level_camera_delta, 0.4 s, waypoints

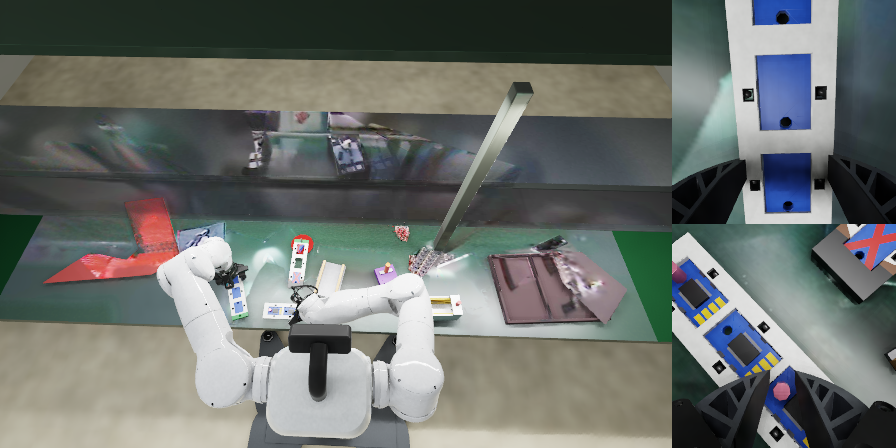R -141 1354 406, -29 91 30, 72 0 69, 20. L -423 1352 530, 0 100 -1, -96 0 -29, 62. Camera 1377, 0 86 51, 100 1 0

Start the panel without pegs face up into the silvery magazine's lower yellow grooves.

R516448512481506529541 L567444491529485456486
